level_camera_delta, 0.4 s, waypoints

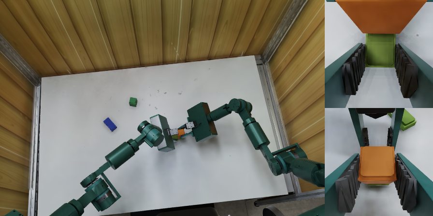R 70 1327 370, -67 72 -18, -24 1 97, 32. L 28 1367 359, 39 91 11, 26 1 -97, 31. Camera 1385, -1 94 35, 100 2 0

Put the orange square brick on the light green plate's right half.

R502503502500499499468 L500500500500500500469
